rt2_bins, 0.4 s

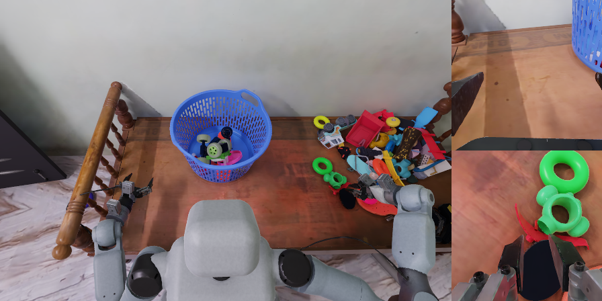R 357 -598 136, 51 26 -82, 63 -76 15, 26. L 422 354 150, 94 -21 -27, -21 -98 0, 101. Camera -100 9 1152, 55 -3 -84, -2 -100 3

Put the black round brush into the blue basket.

0 112 110 111 152 138 79 105 128 128 128 128 128 128 0
